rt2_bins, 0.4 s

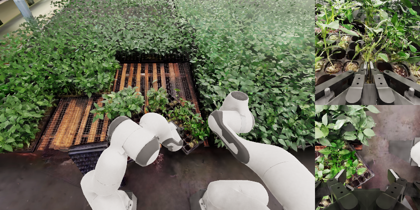R 334 -305 299, 0 -1 -100, -100 1 0, 85. L 473 -147 77, 50 -71 -49, -79 -60 8, 4. Camera -93 62 1107, 62 -1 -79, -1 -100 1

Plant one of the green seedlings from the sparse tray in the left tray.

0 128 128 128 128 128 128 0 128 128 164 128 128 128 242
